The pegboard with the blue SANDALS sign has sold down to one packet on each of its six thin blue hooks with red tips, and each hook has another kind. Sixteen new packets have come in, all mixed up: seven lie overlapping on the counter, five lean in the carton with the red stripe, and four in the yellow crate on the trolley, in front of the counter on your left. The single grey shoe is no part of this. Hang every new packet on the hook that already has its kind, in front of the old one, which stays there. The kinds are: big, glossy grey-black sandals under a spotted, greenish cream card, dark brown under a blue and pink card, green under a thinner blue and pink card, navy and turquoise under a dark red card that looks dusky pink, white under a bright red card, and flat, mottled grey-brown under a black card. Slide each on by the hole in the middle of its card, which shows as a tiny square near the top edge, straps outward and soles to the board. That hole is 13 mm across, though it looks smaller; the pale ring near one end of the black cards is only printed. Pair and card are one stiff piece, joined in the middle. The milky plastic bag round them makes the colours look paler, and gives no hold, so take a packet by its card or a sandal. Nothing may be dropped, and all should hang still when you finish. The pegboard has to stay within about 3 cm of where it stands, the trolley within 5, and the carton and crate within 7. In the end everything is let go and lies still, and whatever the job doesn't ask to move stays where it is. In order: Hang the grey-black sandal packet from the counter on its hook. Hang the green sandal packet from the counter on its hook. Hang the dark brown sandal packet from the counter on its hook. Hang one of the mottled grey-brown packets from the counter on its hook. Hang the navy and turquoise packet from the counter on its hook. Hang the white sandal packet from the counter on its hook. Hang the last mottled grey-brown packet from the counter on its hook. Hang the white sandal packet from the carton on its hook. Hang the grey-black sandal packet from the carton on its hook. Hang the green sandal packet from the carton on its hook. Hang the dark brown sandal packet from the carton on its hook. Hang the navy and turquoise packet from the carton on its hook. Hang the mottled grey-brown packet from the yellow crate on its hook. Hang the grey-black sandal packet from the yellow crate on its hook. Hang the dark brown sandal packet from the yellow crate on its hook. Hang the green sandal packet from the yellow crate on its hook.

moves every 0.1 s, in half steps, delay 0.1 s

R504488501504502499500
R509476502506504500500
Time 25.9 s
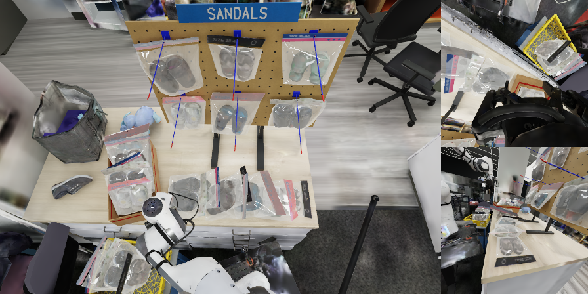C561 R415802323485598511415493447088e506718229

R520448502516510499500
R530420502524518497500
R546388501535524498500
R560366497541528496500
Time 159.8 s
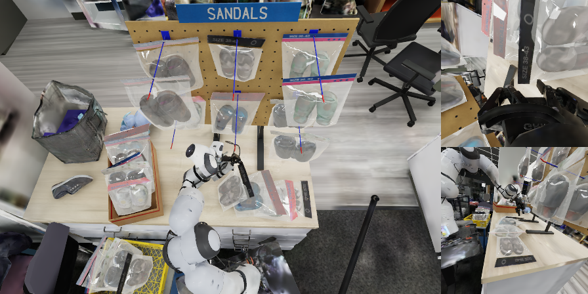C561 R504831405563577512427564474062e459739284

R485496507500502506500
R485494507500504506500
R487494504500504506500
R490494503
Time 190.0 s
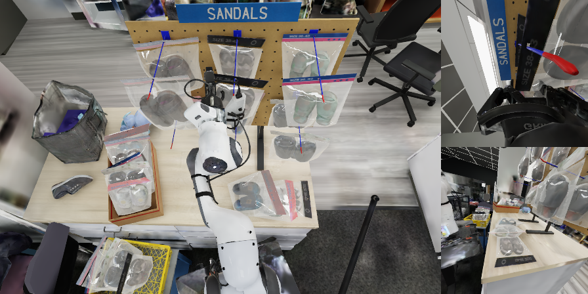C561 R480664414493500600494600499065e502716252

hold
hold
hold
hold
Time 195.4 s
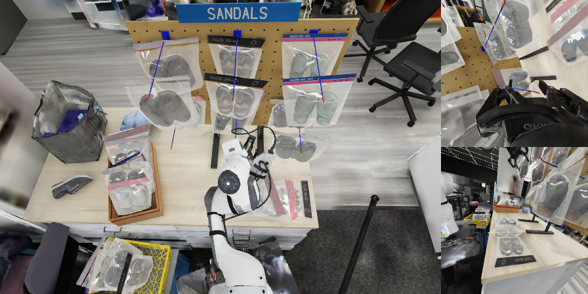C561 R516740383523567571458572445071e504720221

R533558507495520506500
R533562507495522506500
R535566506496524507500
R539578505494528508500
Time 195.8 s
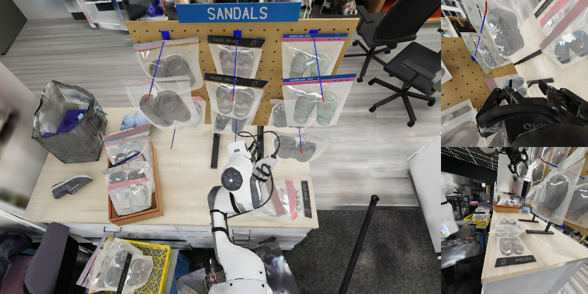C561 R519750383525571565451568445071e503720223

R531560505497522503500
R531562505497524503500
R531566505499526502500
R535578504499528502500
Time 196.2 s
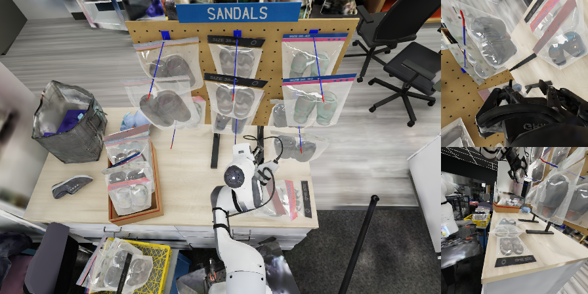C561 R522761382527576559442562447071e502719225

R531560505500522500500
R530562508502524499500
R530566508502526499500
R530578508502528501500
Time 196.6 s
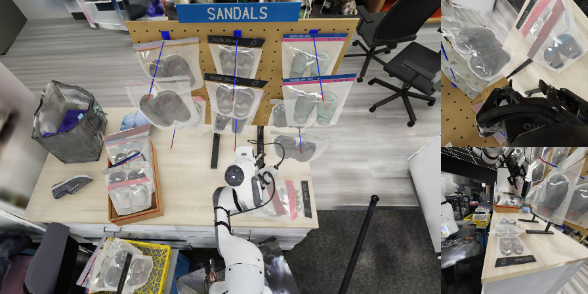C561 R525772380531580552435558451071e501718228

R524560511504522499500
R527564513504522501500
R527568513506522500500
R529578512506524500500
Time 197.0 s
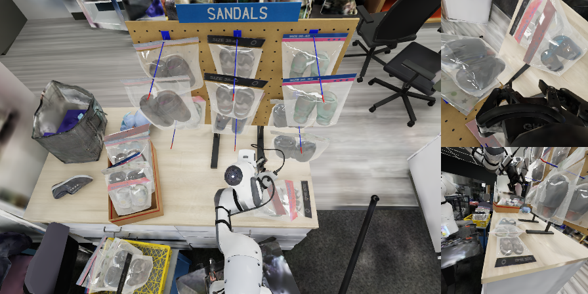C561 R528783380534582547428554457071e500717232

R524560511506520498500
R523566514506518500500
R524568516506518500500
R528580517508520500500
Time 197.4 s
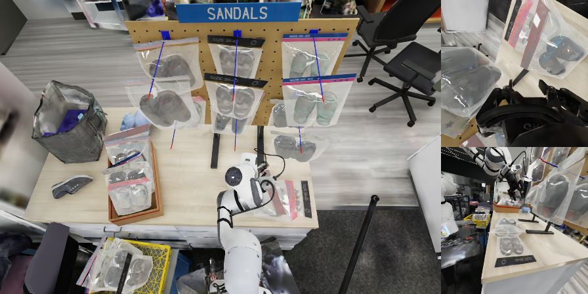C561 R530794379537583542423553463071e499717236

R524564516508516500500
R523568520508514500500
R523572522509514502500
R523576522509514502500
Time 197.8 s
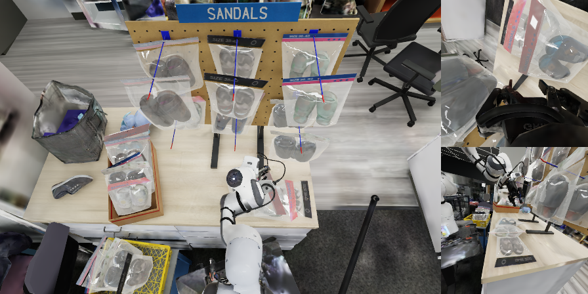C561 R533805380539583539420552470071e500716242

R521564521509510502500
R517558522509508502500
R515548523509508502500
R513540521509506502500
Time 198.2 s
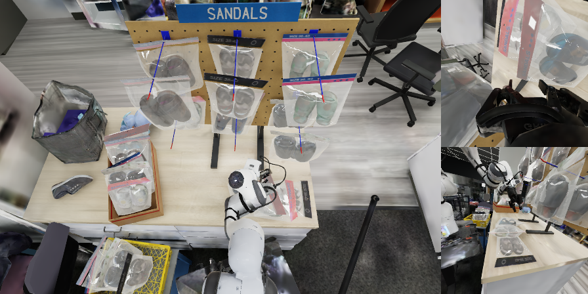C561 R535815381540583538418551475071e501716249

R512536519509506502500
R510530520509504502500
R510522518508502500500
R508518519508502500500
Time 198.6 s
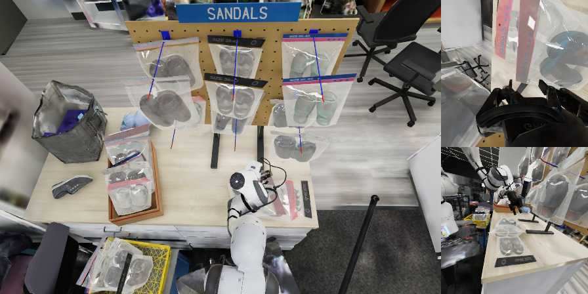C561 R537821381541583537417551477071e502716253

R508516519508502500500
R506516519509502502500
R506518519509502502500
R506514519507500502500
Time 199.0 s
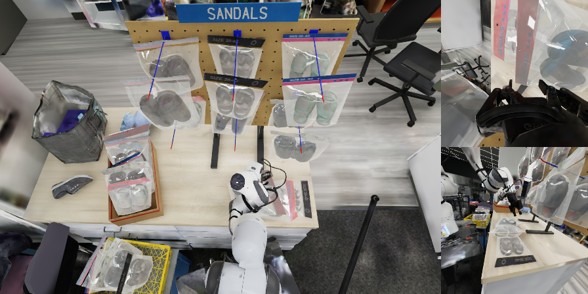C561 R537824382541583537416551479071e503717255

R505508517506500500500
R503502518506500500500
R503498518506500500500
R503496518508500500500
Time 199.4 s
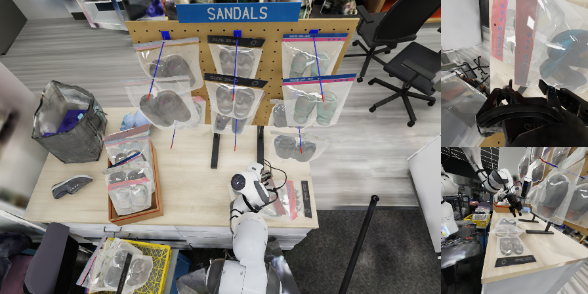C561 R537825382541584537416550479071e503717256

R503496518508500500500
R503498516
R503500510
R502500506
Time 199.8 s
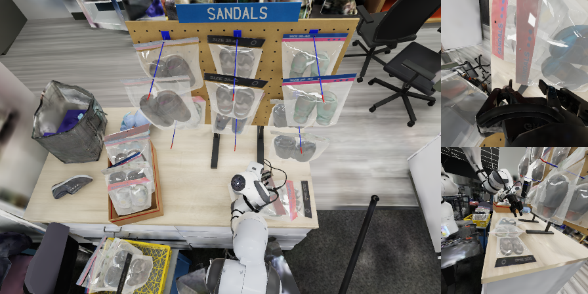C561 R538825383541582540416551481071e503717257

hold
hold
hold
hold
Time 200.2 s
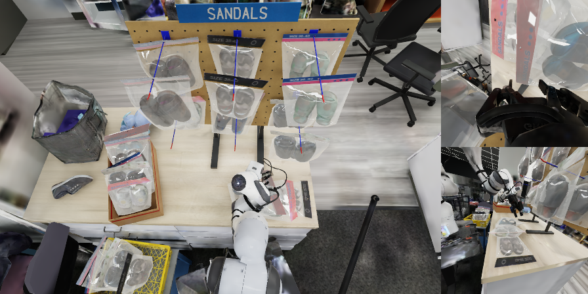C561 R538825384541582540416551481071e503717258

hold
R502508501
R506516505499500496500
R512532513500500494500
R519546521500502494500
R523552527
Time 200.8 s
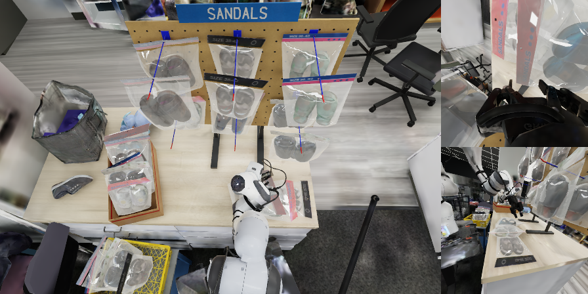C561 R539827384543581540417553481071e504717259

R521552529
R519544530
R515530523
R512522519
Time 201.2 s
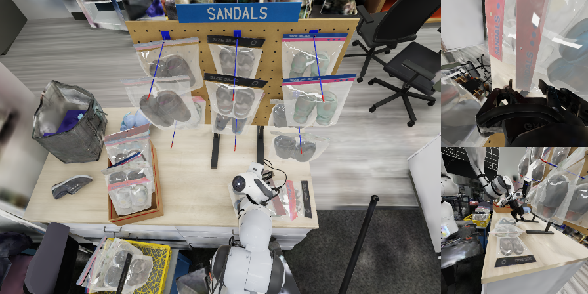C561 R542834387544580540418554482071e507719266

R511518516
R512516513
R512518511
R511516509
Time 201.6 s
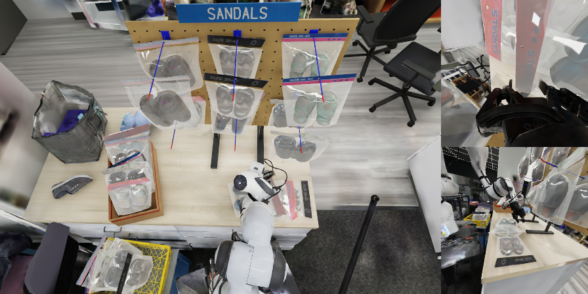C561 R543836389544580540418554482071e509720270

R511516509
R513514509
R511510507499500498460
R510506505499500498460
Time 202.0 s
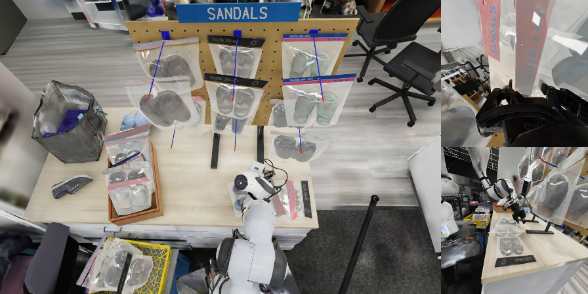C561 R544838390544580540418554482070e510721272

R507504504499500498460
R507502502500500500460
R506502500500500500460
R506502498500500500460
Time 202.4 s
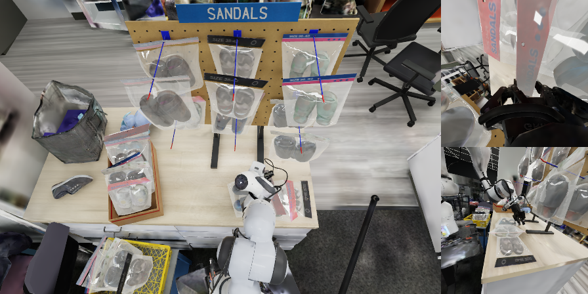C561 R544839391544580540418554481050e511721273

R506502498500500500460
R504500499
R504500499
hold
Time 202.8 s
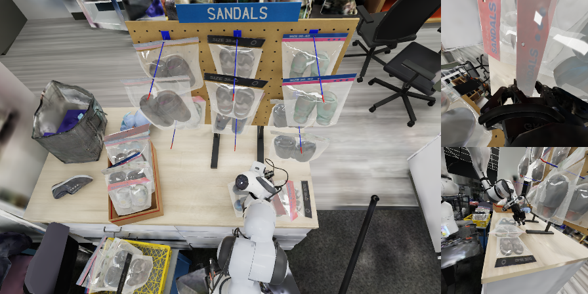C561 R545839391544580540418554482050e511721273

hold
hold
hold
hold
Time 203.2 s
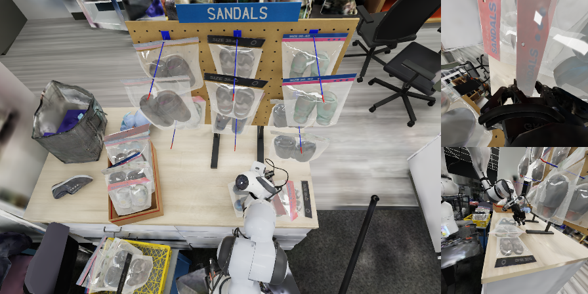C561 R545839391544580540418554482050e511721273

hold
R500494500
R498488499
R495466497
R490444495
R480412489499498498490
R470386482501496498490
R452372466501488498490
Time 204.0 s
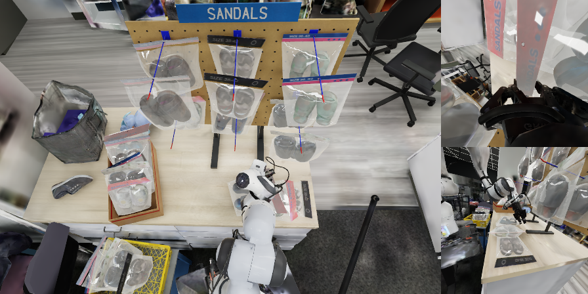C561 R545834392543580541418554481050e509720270

R436372448503480497490
R424380433506470498490
R415390425508462498490
R415390432512454498490
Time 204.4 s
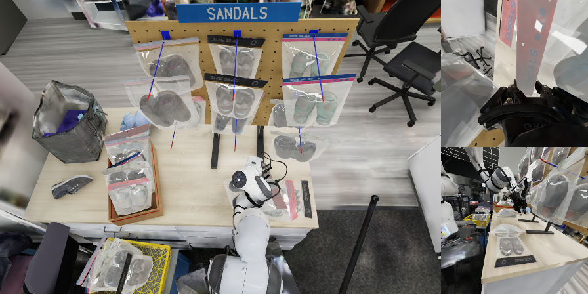C561 R537817391539579548421555474050e504717257

R417390439516452497490
R421386453519450494490
R420384463520452492490
R417390466522452489490
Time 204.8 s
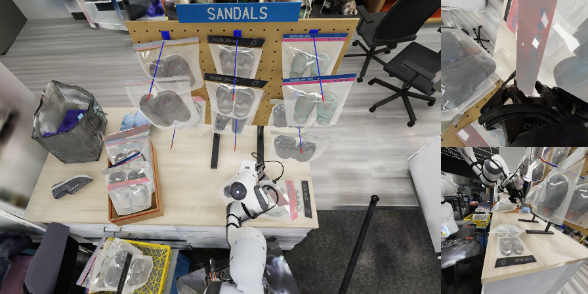C561 R526801386528573562430560461050e501716240

R414398470521452487490
R409410467523452485490
R406418464523452485490
R403424462524454482490
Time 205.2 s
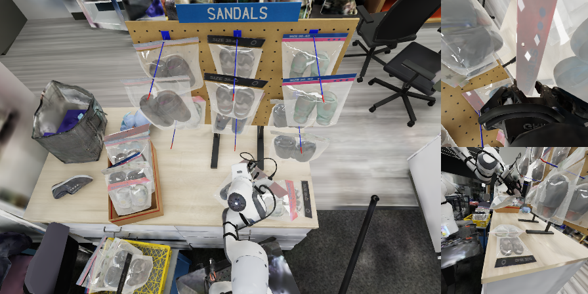C561 R513784384515563576447570452050e504718227

R403428462524454482490
R406428466527456479490
R409428467529458479490
R413430468530460476490
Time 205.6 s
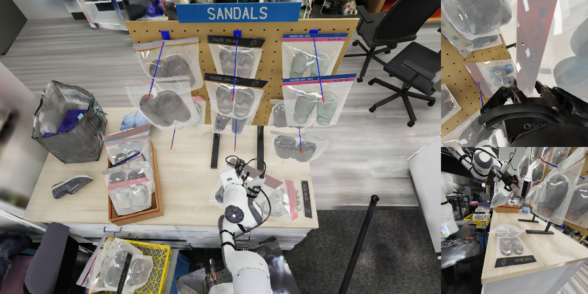C561 R500775382504553584462579452050e506720221

R412432466532464474490
R411440460534466473490
R416448458531472472490
R440464461524480476490
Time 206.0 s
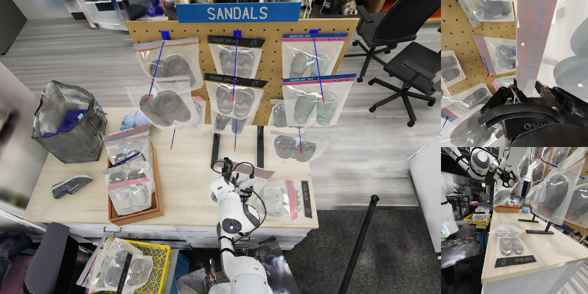C561 R487766379491540591479589459050e504721217

R450464465522484477490
R453458468521486479490
R465454479518490482490
R476454489514492483490
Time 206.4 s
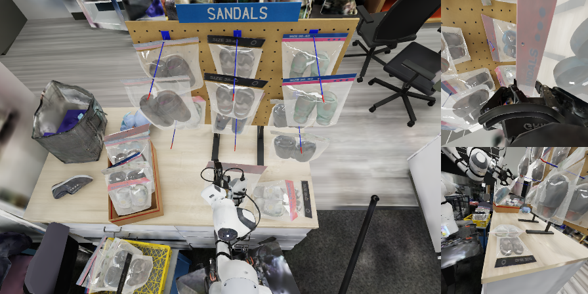C561 R477761376484531594491594467050e498722215

R488460495511496486490
R494462502508498491490
R497470503507500494490
R499478502505500494490
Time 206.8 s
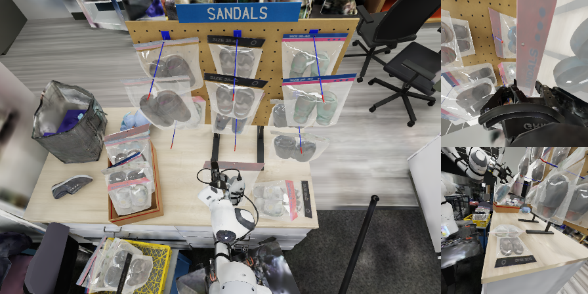C561 R475757375483528594495595471050e497723213

R498484501503500495490
R498488501503500495490
R498488501
R498488501
R498490501
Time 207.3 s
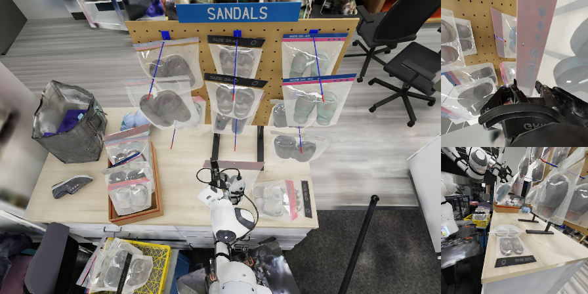C561 R475756375483527595496596471050e497723213

R498492499
R498496499
hold
hold
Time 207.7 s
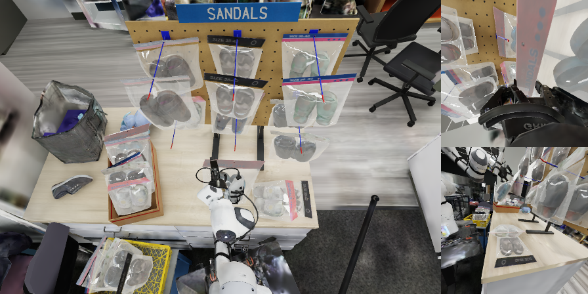C561 R475754375483527595497596472050e497723213

hold
R504500499
R504500501
R504500501
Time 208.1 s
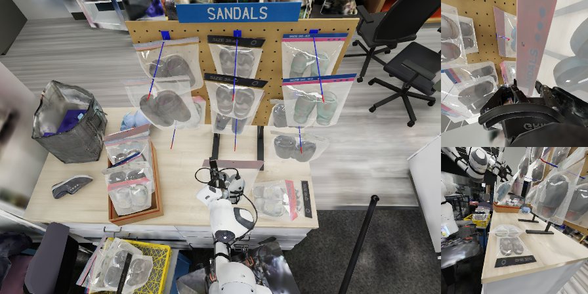C561 R475754375483527595498596472050e497723213

hold
hold
R504496505
R505492511
R507482523
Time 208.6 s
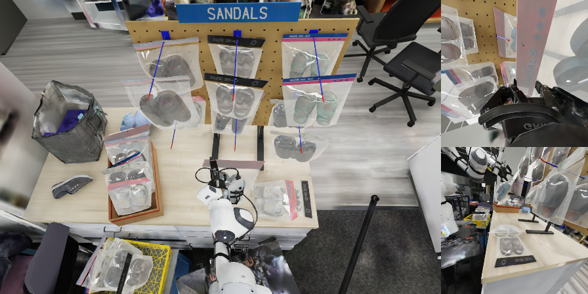C561 R475754375484527595497596472050e497723213

R508474535
R507476538
R503482539
R498492534
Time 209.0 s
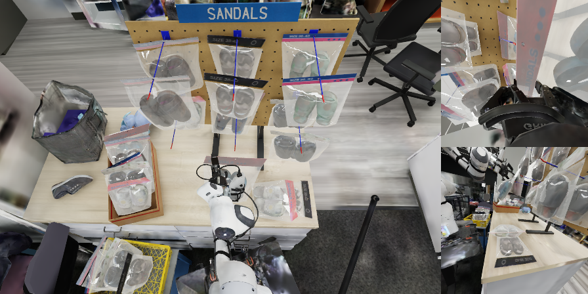C561 R477751378486526595497596473050e498723214

R495496533
R495498526
R495500525
R496500522
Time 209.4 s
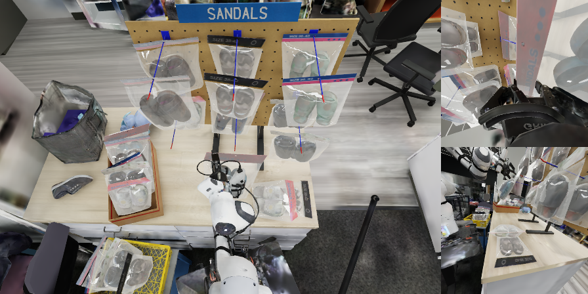C561 R477749381486526595496596473050e499721217

R495502518
R496504516
R495504512
R495504510
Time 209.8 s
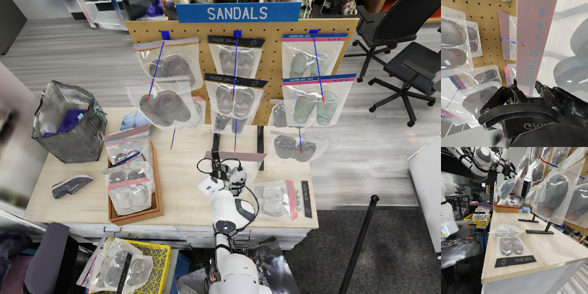C561 R477749382485526595496596473050e499721219

R495504510
R495504510
R497504509
R498504507
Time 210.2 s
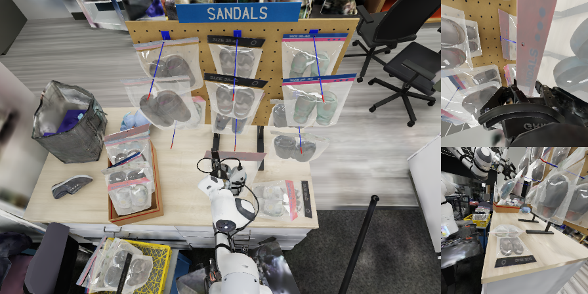C561 R477749383485527595497596472050e500721219

R497502503
hold
hold
R499498496
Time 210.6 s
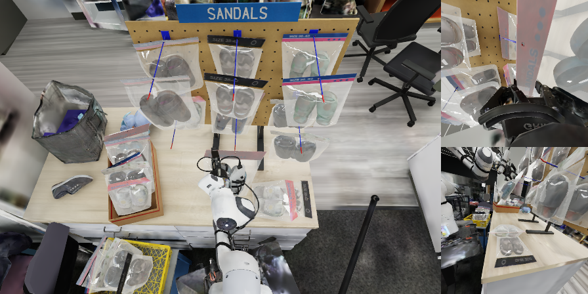C561 R477750384484527595497596472050e501720221

R499498496
R499498496
R501498496
R501498498
R501498498
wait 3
R502498501
R503498503
R504498507
R503498510
R502498512
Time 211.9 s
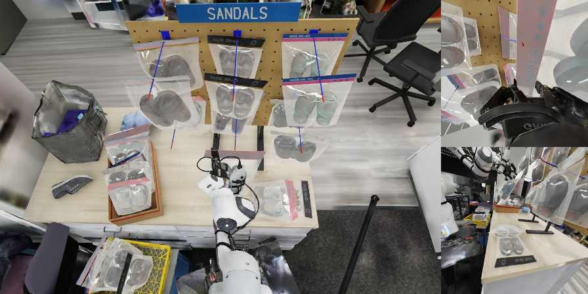C561 R477749384484527595497596472050e501720221

R500500515
R501502516
R501504518
R500506521
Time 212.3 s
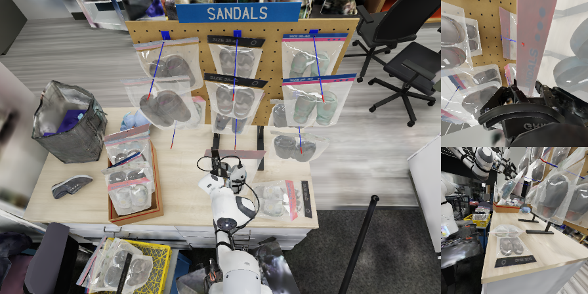C561 R477748384484526595497596473050e501720221

R501506523
R501506523
R501504523
R501506523
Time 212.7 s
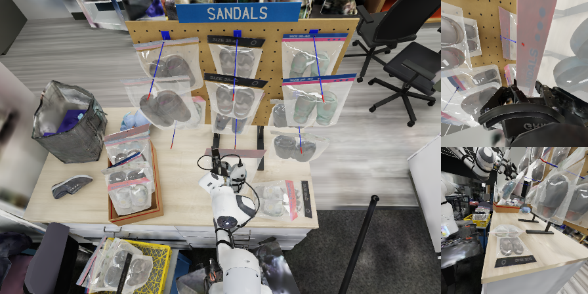C561 R477749386484527595497596472050e501719223

R498504521
R498506521
R497504518
R498504515
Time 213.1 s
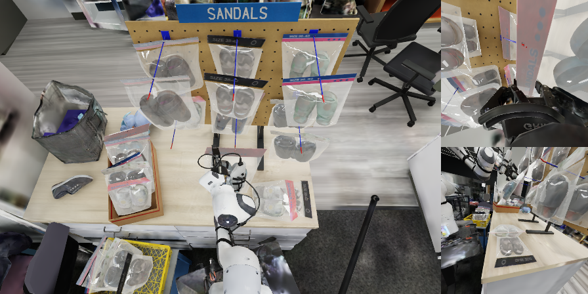C561 R478749387484527595497596472050e501719224

R498504513
R498504513
R498504513
R499502511
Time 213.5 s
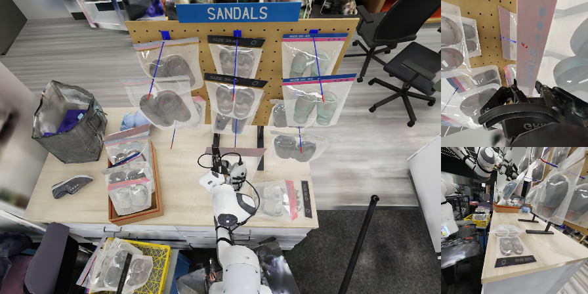C561 R478749388484527595497596472050e500719225

R498502509
R499500504
hold
hold
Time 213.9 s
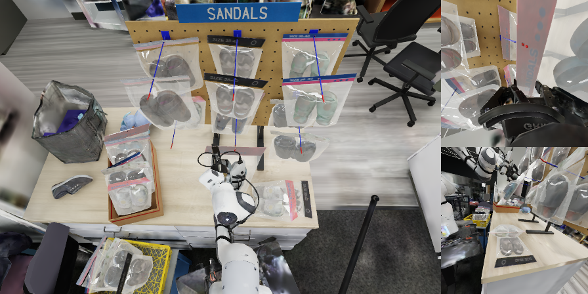C561 R477750389484527595497596472050e500718226

hold
hold
R500500500
R501502504
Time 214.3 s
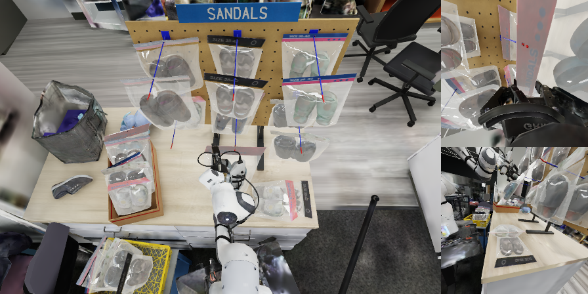C561 R477749389484527595497596472050e500718227

R500504513
R500506521
R500508534
R501508544
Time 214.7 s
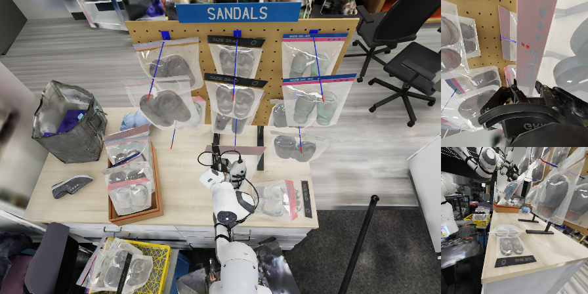C561 R477750391484527595497596472050e499718229

R502506554
R501504560
R501502565
R501502566
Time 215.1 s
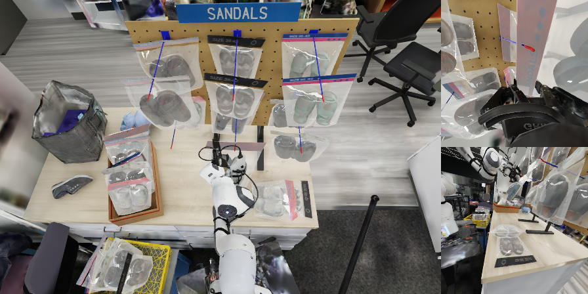C561 R478751396484527595497596472050e498717234

R500500550
R500500548
R500500542
R499500540
